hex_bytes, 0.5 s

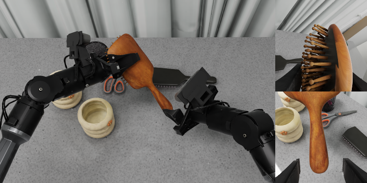R 90 643 313, -58 65 49, 64 0 77, 54. L -32 565 397, 80 26 55, 54 -71 -45, 44. Camera 861, -1 88 48, 100 1 0

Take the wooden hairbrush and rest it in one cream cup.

73089B6B370A79E90A7409A85FE6718D78748BDFFF
